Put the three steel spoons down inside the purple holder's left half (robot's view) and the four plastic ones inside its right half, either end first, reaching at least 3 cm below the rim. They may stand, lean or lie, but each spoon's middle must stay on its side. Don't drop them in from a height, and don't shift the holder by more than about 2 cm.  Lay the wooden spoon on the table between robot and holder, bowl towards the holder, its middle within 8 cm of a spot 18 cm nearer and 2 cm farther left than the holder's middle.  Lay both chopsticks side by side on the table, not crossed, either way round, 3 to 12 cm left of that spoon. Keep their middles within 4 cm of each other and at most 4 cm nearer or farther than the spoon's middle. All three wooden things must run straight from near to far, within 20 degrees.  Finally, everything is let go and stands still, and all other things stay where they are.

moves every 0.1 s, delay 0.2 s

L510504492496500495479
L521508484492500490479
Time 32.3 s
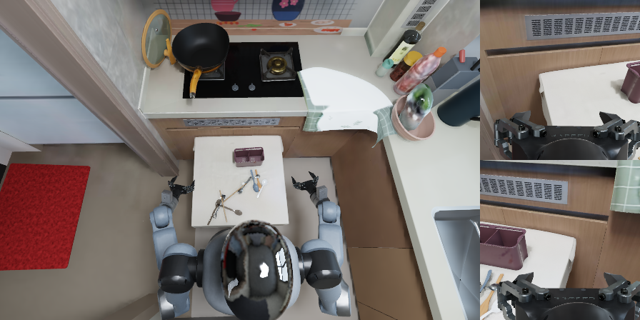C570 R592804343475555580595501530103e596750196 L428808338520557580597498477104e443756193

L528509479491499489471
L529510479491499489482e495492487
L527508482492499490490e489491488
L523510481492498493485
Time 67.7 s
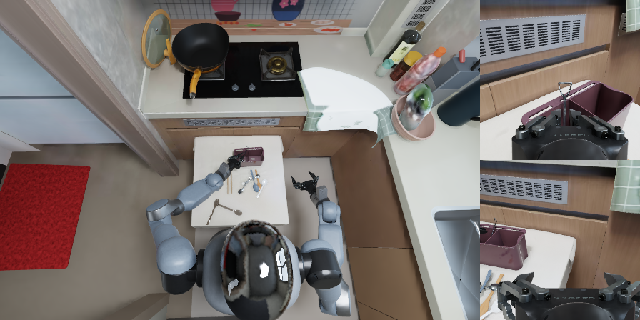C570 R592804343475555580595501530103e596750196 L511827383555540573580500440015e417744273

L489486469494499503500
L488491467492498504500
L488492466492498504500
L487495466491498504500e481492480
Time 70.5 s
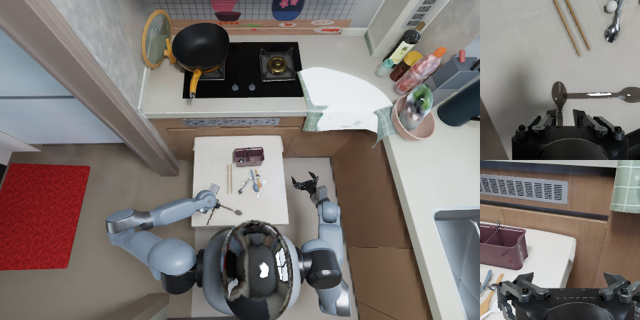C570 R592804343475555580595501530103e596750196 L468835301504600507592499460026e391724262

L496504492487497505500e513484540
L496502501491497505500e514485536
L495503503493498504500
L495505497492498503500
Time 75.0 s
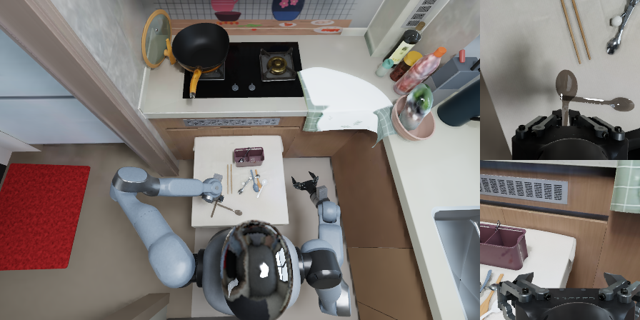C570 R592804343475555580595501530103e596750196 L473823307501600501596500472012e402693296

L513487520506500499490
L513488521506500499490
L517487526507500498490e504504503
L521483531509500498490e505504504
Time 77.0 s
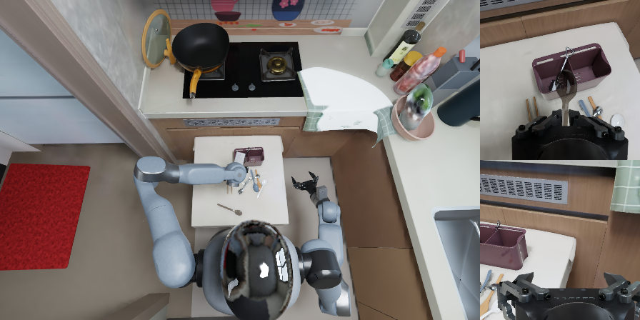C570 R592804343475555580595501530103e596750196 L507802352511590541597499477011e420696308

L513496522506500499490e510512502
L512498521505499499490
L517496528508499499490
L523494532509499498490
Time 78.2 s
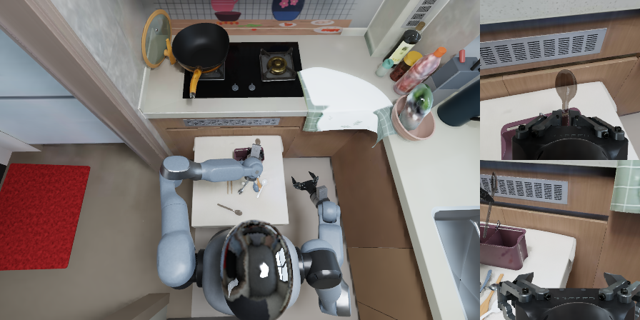C570 R592804343475555580595501530103e596750196 L530798382514572568598500481011e439707312

L502521506505499500490e506529489
L497530504503499500490
L498531500
L498530500
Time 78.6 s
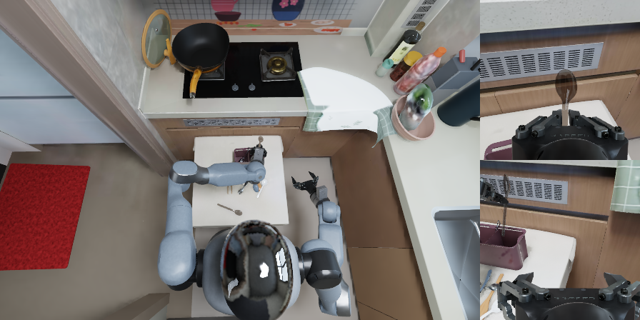C570 R592804343475555580595501530103e596750196 L534804387514562577598500482011e445716310

L498530501e505527486
L496532498e504529483
L496521498
L498514501
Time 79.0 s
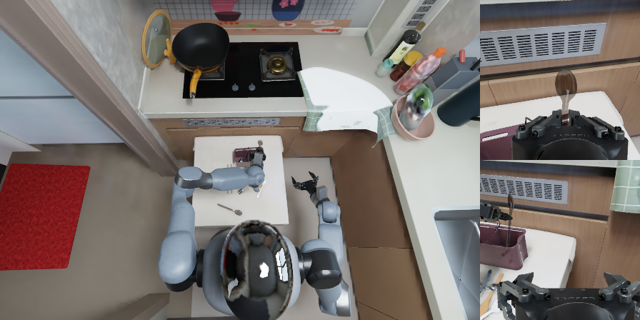C570 R592804343475555580595501530103e596750196 L534816387515562577598500481011e448724306

L500513501
L498516499
L498513500e502514490
L499509501e501514490
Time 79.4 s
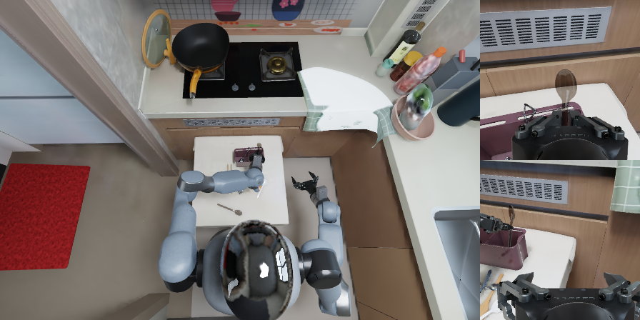C570 R592804343475555580595501530103e596750196 L534823386514562577598500482011e450729303

L498510499
L498508500
L499507500
L499507500
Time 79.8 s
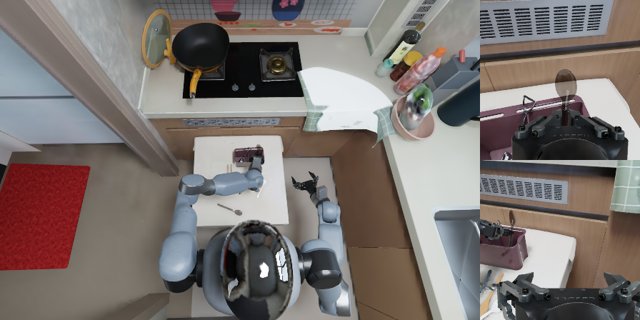C570 R592804343475555580595501530103e596750196 L533827386514562577598500482011e451733301

L499506500
L499503501e500507494
L500500501e499506495
hold
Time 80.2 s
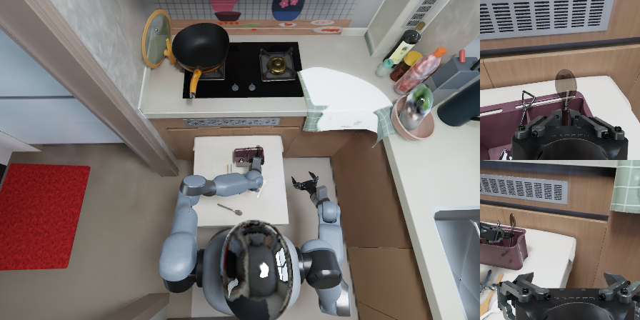C570 R592804343475555580595501530103e596750196 L534829386514562577598500482011e451734300

L498500501
L498500501
hold
hold
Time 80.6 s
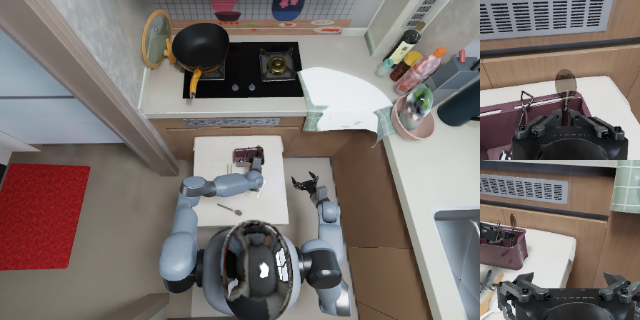C570 R592804343475555580595501530103e596750196 L534829386514562577598500482011e451736299

hold
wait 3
L500500499500500499514
L500500499500500499513
L494490490500500500511
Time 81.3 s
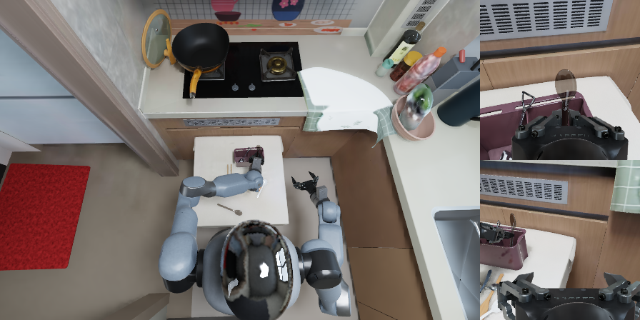C570 R592804343475555580595501530103e596750196 L533829386514562578598501482012e451736299

L489479482
L486473479500502499500
L495481486e476499495
L490486486500503499500e474501491
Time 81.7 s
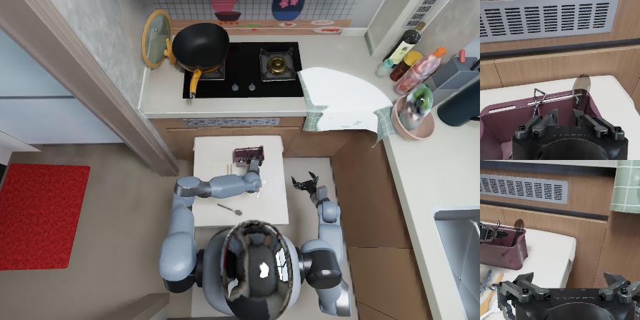C570 R592804343475555580595501530103e597750196 L528825381513562578598501483023e444734298

Re505497500 L480489481499503499500
Re506497500 L471488479498503500500
L486490486
R486506502496500499472 L486490488500503500500
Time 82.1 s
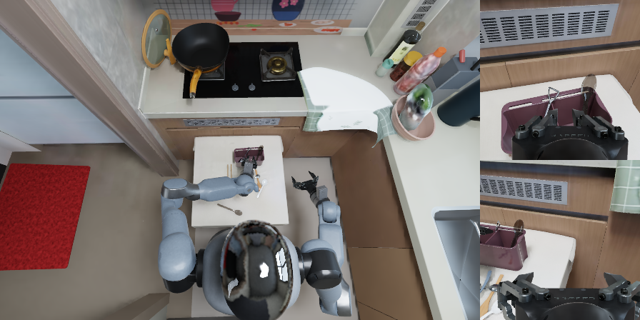C570 R592804343475555580595501530103e597750196 L521820375516562577598500479023e432733295

R473512504492500497472 L476492485499503500500
R463509508491500497479 L467492484499503500500e462491483
R476503507495500498495 L484492489e476496487
R476503507495500499486 L483495487499502499500
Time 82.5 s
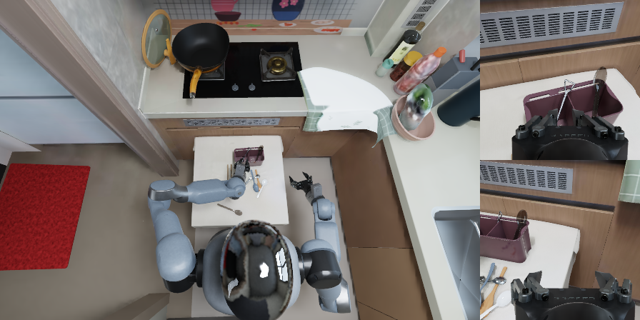C570 R586808343477563574596500529078e597751198 L511817370518563575597501476023e420729292

R473511505492501497486e513504521 L477495485499503500500
R463510508491500498490e571478544 L466495485499503501500
R477506505494499498500 L482494490
R481512501492498495488e566469553 L481495491e480494483
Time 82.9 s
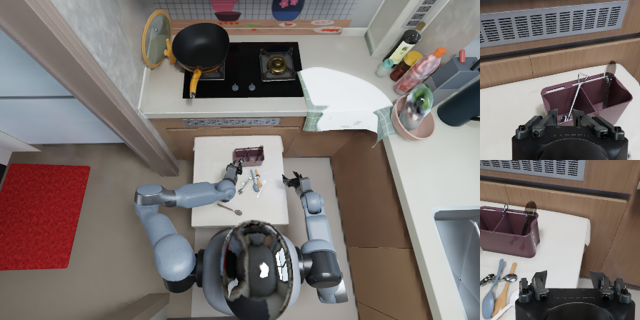C570 R574811346480570568596502527064e600753207 L501815365520564574596501473023e409725286

R471517501490499496488 L476495488499503499500e475492478
R469515505490499495491 L465498484
R481510504494499497500e517488547 L480497490
R484510505494499497488 L483497489499502500500
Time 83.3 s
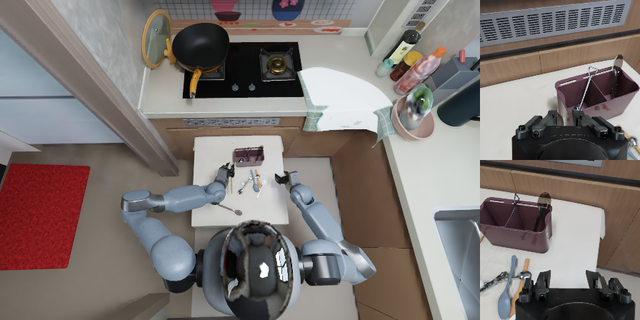C570 R563816347482579559596502527052e622744227 L490813361522565573595501470023e399721279

R478516503491501496488 L475497487499503500500
R469515507490500496491e494494562 L463497488499502500500
R482510505494500497500e498491545 L480496492
R488509507494500496489 L480496493500502500500e486491481
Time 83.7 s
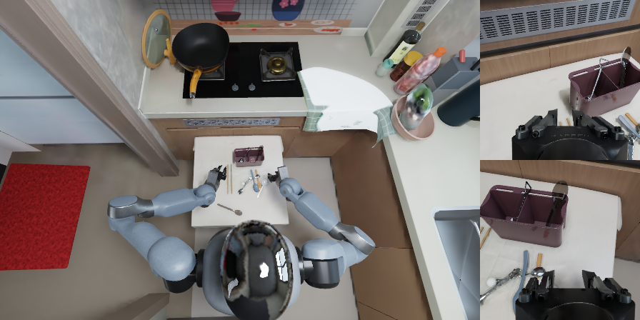C570 R552821348485586550596501527041e624742247 L480813356524566571595500468023e391715272

R484515502489501496489 L476495490500503500500e483487476
R476514506488501496492e481489557 L463498487499502501500
R490509507493501496500e490486541 L480498491
R494508506493500496500 L479497492499502500500
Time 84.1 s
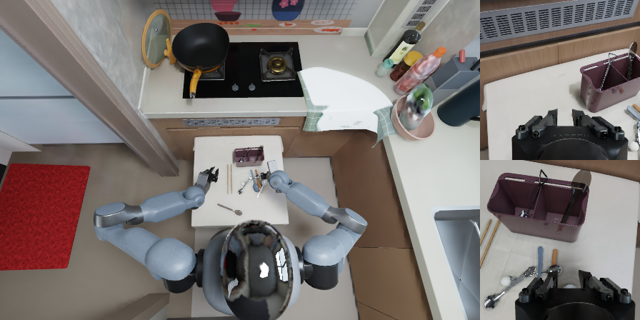C570 R544825349487591540596502527031e620740263 L470812353526566570594501465023e385711265

R493512502490501496500 L474495491
R487511505489501496500 L462496490500502501500
R496507505493501496500e487480535 L479496493
R500506505493501496500e487479532 L478494494499502500500
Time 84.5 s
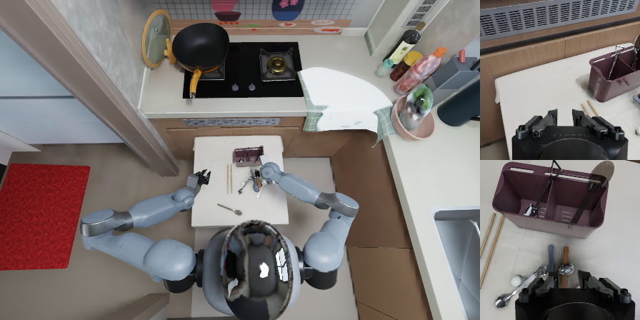C570 R536829350491596526596502527029e613735281 L458811348528567569592500462023e379703256

R499509502489501496500 L474492492499503499500
R497508505489501495500 L465493492499502501500
R502505506494501496500 L477496495
R502507505496501497500 L483493498500502500500e496492484
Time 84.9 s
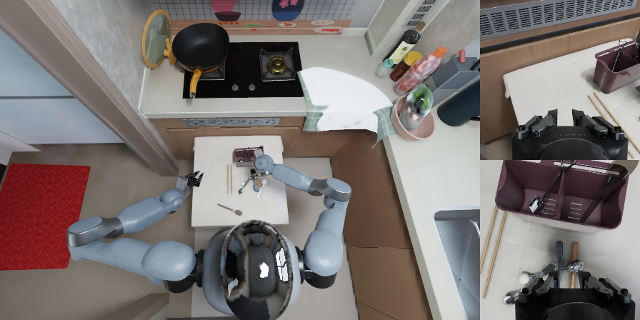C570 R532831350494599514596502526029e606728294 L449809345530568567591500459023e376697250

R500510501496501498500e486487516 L486490497500503500500e496491484
R499508502497501498500 L483492497499502501500
R503507503498501498500 L489494497
R502507501497501498500 L491492500500501500500
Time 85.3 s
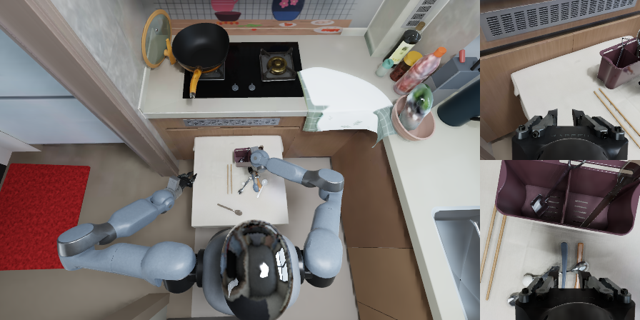C570 R529834352497600506597502526029e598722303 L440806343532569565590500456023e374692243

R502506500498501499500e490485513 L492493500
R503504502499501499500e491483514 L493494500500502500500
R506503503499501498500 L494494500
R503504501 L492495501
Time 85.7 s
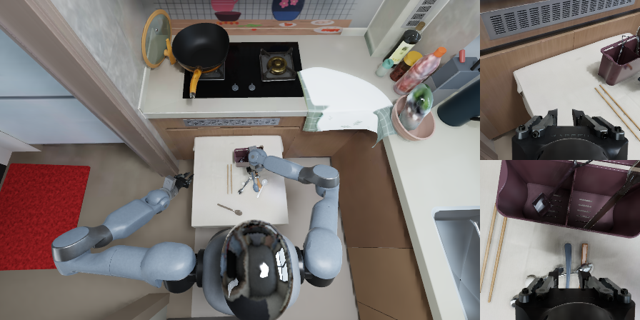C570 R527836352497600503597502525029e594719307 L436804342533570563589500454023e373689240

R502505500498500499500e490490509 L494495501
R503504499e492489509 L496496501
R506500504 L499497501
R506500501 L500498501
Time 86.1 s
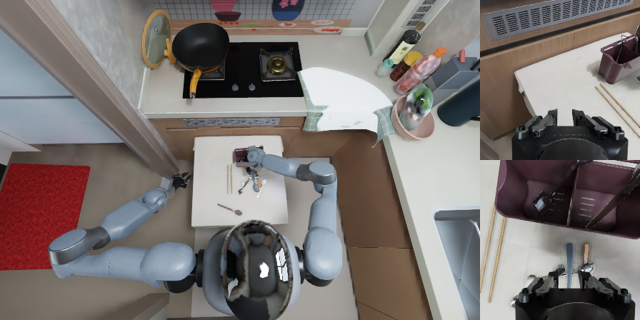C570 R526838352498600501597502525029e591716310 L434803341533570563588500453023e373688238

R505501500 L500498501
R504501500 L500498501
R504501500 L501498501
R504501500 L501498501
R503500500
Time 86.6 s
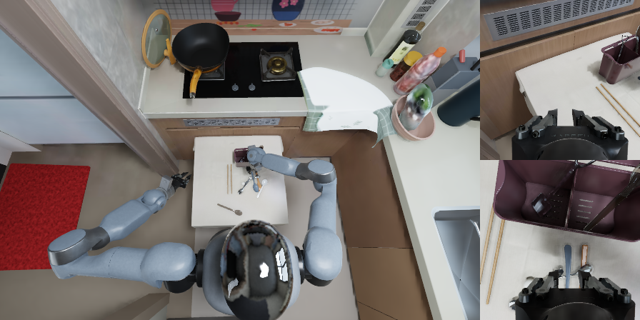C570 R527838353498600501597501525029e590715311 L433803341533570563588500453023e373687238

R502500500
hold
hold
hold
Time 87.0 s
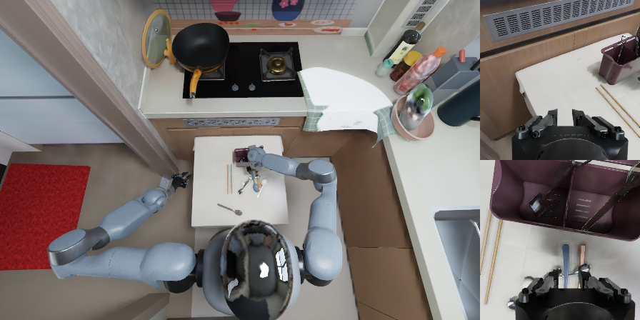C570 R528838353499600501597501525029e590715311 L434802342534570563588500453023e373687238

R498514505500499499500
R496528510500498499500
R497523506
R503517502e486499504
R501516502e486497505
R500514501
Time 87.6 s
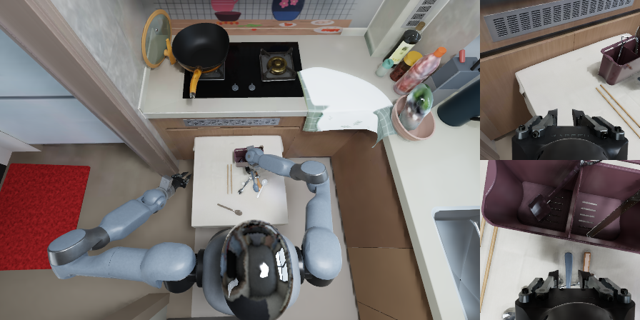C570 R526845355499600501596500527029e584718311 L434802342534570563588500453023e373687238

R501510501
R501507499
R499504499e494495504
R498502499500500501471e493492505
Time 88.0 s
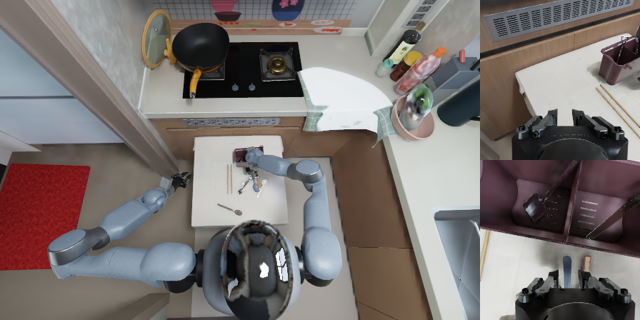C570 R527850355500600501596500526029e580718312 L434802342534570563588500453023e373687238

R500500502501499500471
R500500501500499500481
R498500499500499500490
R498496499500500500490
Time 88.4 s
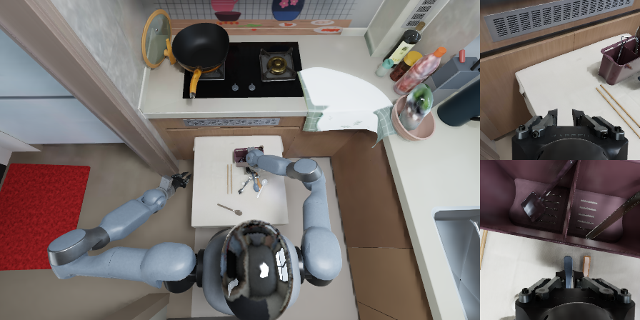C570 R527850356500600501596500526011e579716313 L434802342534570563588500453023e373687238

R499491499500500500490e500487506
R500474500e509476509
R501460502
R499472501
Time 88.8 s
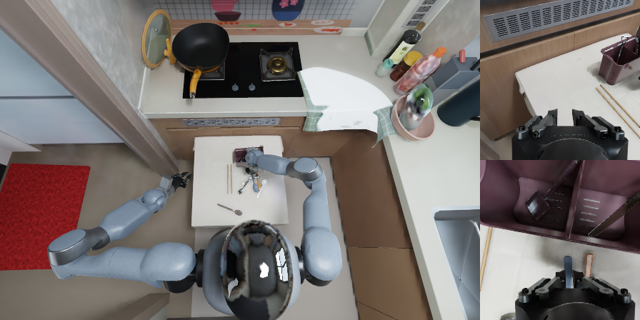C570 R527848355500600501597500526011e579714314 L434802342534570563588500453023e373687238

R497491499
R500501497
R501501499
R501501499
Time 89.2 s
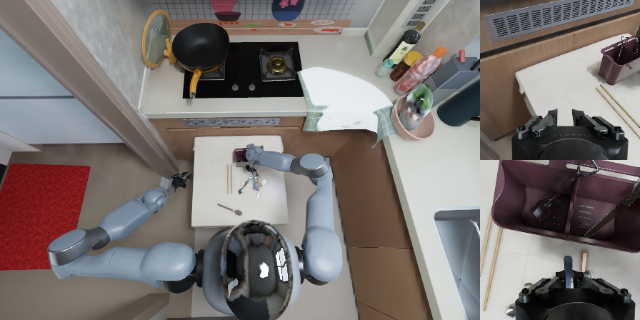C570 R526839355499600501596500527011e583707316 L434802342534570563588500453023e373687238

R501501499
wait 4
R500476503507501502490
R500453506515503504490
R498442510518502505490
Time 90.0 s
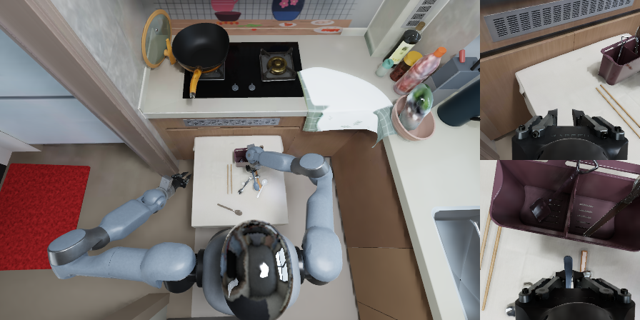C570 R527838355499600503597500526011e585706316 L434802342534570563588500453023e373687238

R493444508517501506490
R495449514518501505490
R498452519518502504490e528491488
R497458521518502504490e523498488
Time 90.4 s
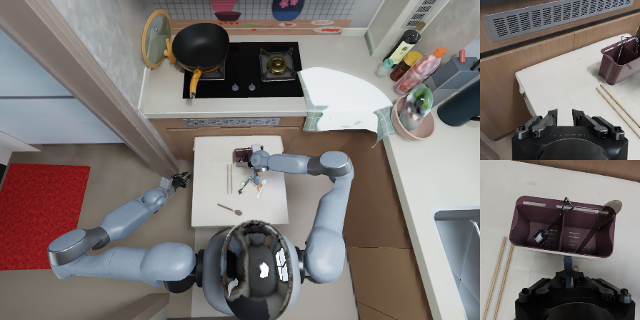C570 R527817362494595529598500521011e599695313 L434802342534570563588500453023e373687238

R498462523518502505490
R499469523518502504490
R501471527518503503490
R501479525518503502490
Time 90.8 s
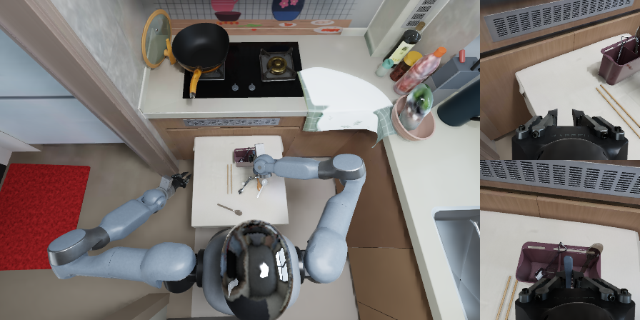C570 R527800372490583554598500518011e608693310 L434802342534570563588500453023e373687238

R502484524518503502490e501515496
R501493519518503502490e498522496
R502497519518503503490
R503505516518503502490
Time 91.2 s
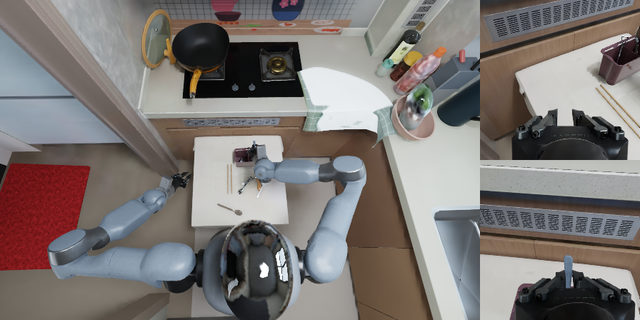C570 R527791383489565576599500514011e608696309 L434802342534570563588500453023e373687238

R504509513518504501490
R503525505511503500490
R503537500505502500490
R504528500503501499490e496530489
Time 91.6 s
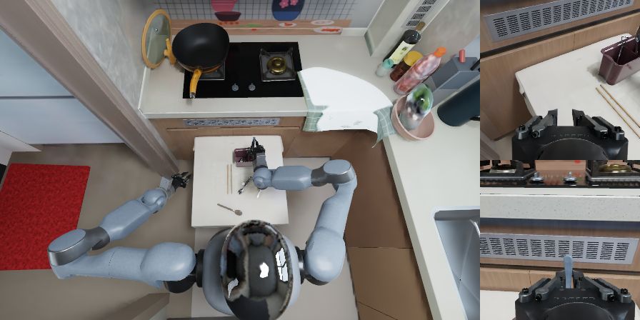C570 R526792389491543590599501510011e604706308 L434802342534570563588500453023e373687238

R504528499e498530486
R505531500
R504532498
R502518500
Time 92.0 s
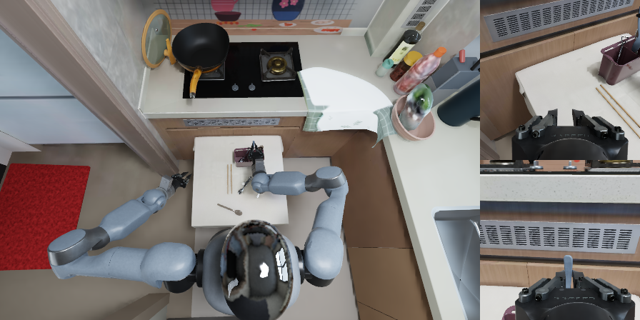C570 R527804389491539592600500509011e601717305 L434802342534570563588500453023e373687238

R503515500e500516490
R502515500e501518488
R504518498
R503513500
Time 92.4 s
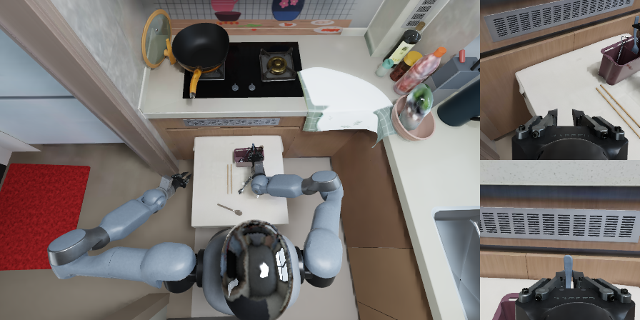C570 R526812389491539592600500510011e598723303 L434802342534570563588500453023e373687238

R501509501
R501509500e500511492
R501508500e501512491
R503509499
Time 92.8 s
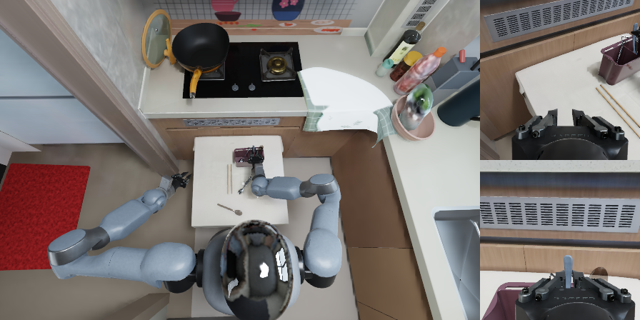C570 R527817388491539592600500509011e597727300 L434802342534570563588500453023e373687238

R504508500
R501505501
R500503501
Re501504496
